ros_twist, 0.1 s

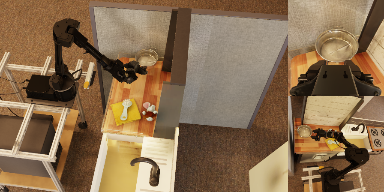R 297 118 88, 27 79 -55, 95 -31 2, 36. Camera 449 -798 1209, -8 57 -82, 99 15 0

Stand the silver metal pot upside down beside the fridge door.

twist: {linear: {x: -0.075, y: 0.015, z: 0.101}, angular: {x: 0.16, y: 0.33, z: -0.34}}
gripper: {position: 0.000}
